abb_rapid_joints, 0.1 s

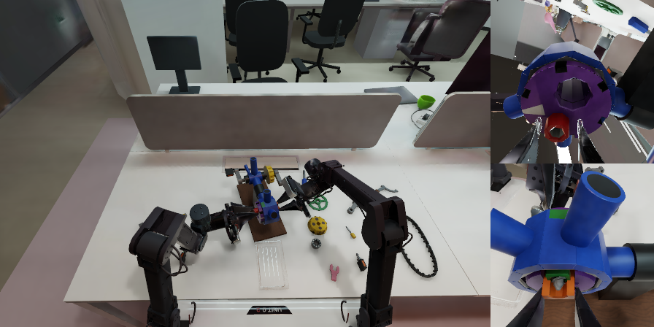R joints 17 115 95 -66 -58 -89, 345 -57 150, -21 83 -51, 97 26 1, 25. L joints -18 105 31 77 56 158, 321 38 155, 27 -96 0, 89 25 -39, 31. Camera -120 72 890, 67 0 -74, -1 -100 0
T_ROB_R: MoveAbsJ [16.6,115.3,95.2,-66.1,-58.1,-88.9], vmax, fine, tool0;
T_ROB_R: g_MoveTo 25.4;
T_ROB_L: MoveAbsJ [-18.2,105.0,31.3,76.9,55.8,157.5], vmax, fine, tool0;
T_ROB_L: g_MoveTo 30.9;

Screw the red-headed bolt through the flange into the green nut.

T_ROB_R: g_MoveTo 0.0;
T_ROB_L: MoveAbsJ [-17.9,104.8,31.3,76.9,56.6,156.1], vmax, fine, tool0;
T_ROB_L: g_MoveTo 32.4;
